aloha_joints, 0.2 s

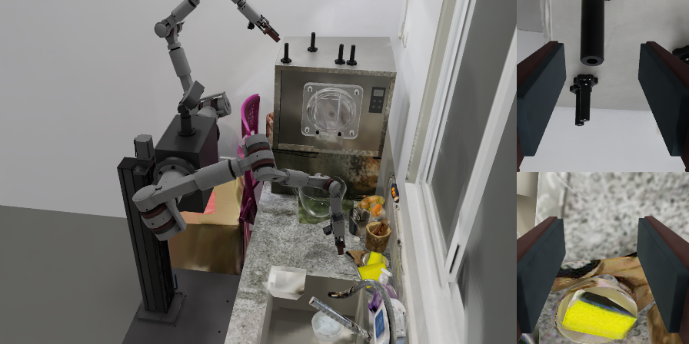R joints 23 98 -48 -67 -45 -48 39, 659 -106 324, 14 12 -98, -24 97 9, 38. L joints 70 -78 -98 -70 23 -87 -11, 335 401 968, 70 14 -70, -20 98 0, 38. Torso joints 601. Base. Head 3 41. Camera 565 -1529 1631, -13 82 -56, 99 16 0
[1.223, -1.356, -1.702, -1.224, 0.394, -1.511, -0.197, 0.49, 0.394, 1.711, -0.831, -1.174, -0.791, -0.845, 0.682, 0.48, 0.601, 0.000, 0.000, 0.000, 0.048, 0.720]

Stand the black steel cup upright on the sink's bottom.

[1.223, -1.356, -1.702, -1.224, 0.394, -1.511, -0.197, 0.51, 0.340, 1.758, -0.740, -1.128, -0.972, -0.905, 0.829, 0.50, 0.601, 0.000, 0.000, 0.001, 0.047, 0.719]
